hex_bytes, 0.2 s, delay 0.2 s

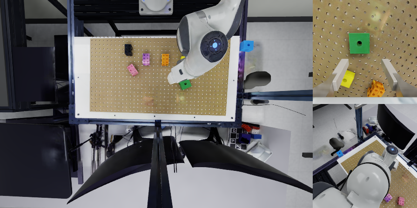R 147 601 118, 2 100 -3, -92 0 -40, 79. Camera 694, -1 100 -6, 100 1 0

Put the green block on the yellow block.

7FC8057F77F0803805003
